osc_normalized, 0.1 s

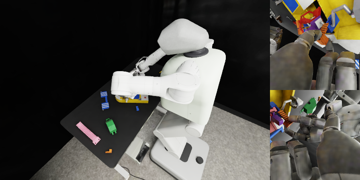R 433 19 145, -35 72 -60, -94 -27 22, 92, tips -62 -46 199, -62 -158 197, -24 -79 96, -4 -83 91, 16 -88 80. L 463 68 90, 9 -54 -84, 81 52 -25, 18, tips -42 81 195, -42 107 195, -25 76 100, -5 79 94, 14 83 85. Camera -22 656 935, 36 -57 -74, -84 -54 0

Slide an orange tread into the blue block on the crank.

[0.000, 0.000, 0.000, 0.000, 0.000, 0.000, -1.00, 0.000, 0.000, 0.000, 0.000, 0.000, 0.000, 0.000, 0.000, 0.000, 0.000, 0.000, 0.000, 0.000, 0.000, 0.000, -0.003, 0.000, -0.007, 0.000, 0.000, 0.000, 1.00, 0.000, 0.000, 0.000, 0.000, 0.000, 0.000, 0.000, 0.000, 0.000, 0.000, 0.000, 0.000, 0.000, 0.000, 0.000]
